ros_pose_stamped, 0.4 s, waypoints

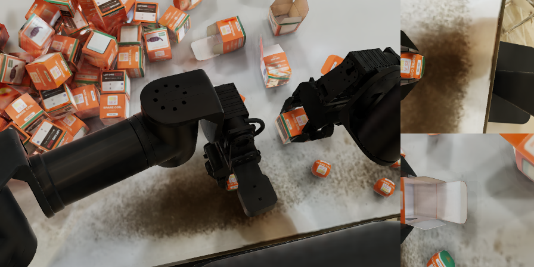R 363 -182 50, -5 38 -92, -99 -11 1, 47. L 289 -47 38, -26 -3 -96, -14 99 1, 28. Camera 164 41 828, 27 -6 -96, -20 -98 0
right_pose: {position: {x: 0.3631, y: -0.1816, z: 0.0496}, orientation: {x: -0.730, y: 0.655, z: 0.150, w: 0.128}}
right_gripper: {position: 0.0473}
left_pose: {position: {x: 0.2892, y: -0.0470, z: 0.0377}, orientation: {x: 0.070, y: -0.989, z: 0.005, w: 0.133}}
left_gripper: {position: 0.0285}

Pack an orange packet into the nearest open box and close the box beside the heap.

right_pose: {position: {x: 0.3673, y: -0.1826, z: 0.1040}, orientation: {x: -0.730, y: 0.655, z: 0.145, w: 0.133}}
right_gripper: {position: 0.0035}
left_pose: {position: {x: 0.2945, y: -0.0491, z: 0.0938}, orientation: {x: 0.070, y: -0.989, z: 0.009, w: 0.131}}
left_gripper: {position: 0.0000}
